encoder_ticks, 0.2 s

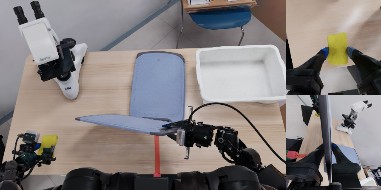R joints -10 50 -21 112 -6 37 18, 207 -28 238, 27 91 -32, 89 -11 44, 7. L joints 29 -68 11 57 -57 -33 -5, 187 435 87, 58 -11 -81, -18 -98 0, 51. Camera -3 1 994, 40 5 -91, -1 -100 -6
1940,2617,1806,3326,1983,2466,2251,7,2382,1269,2170,2692,1400,1677,1996,51

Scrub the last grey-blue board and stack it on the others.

1975,2620,1760,3282,1845,2396,2349,0,2377,1263,2169,2711,1383,1683,2022,10
